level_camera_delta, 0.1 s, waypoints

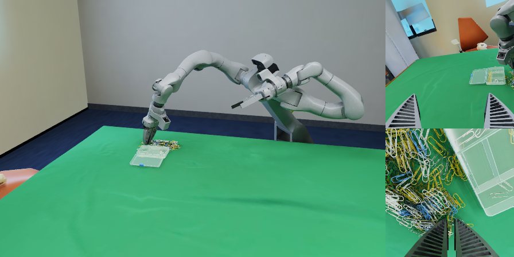R -246 734 1801, -31 93 22, -64 -3 -77, 12. L 203 465 1569, -88 36 -31, -20 31 93, 119. Camera 754, 0 34 94, 100 0 0

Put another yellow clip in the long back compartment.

R501500498500499500501
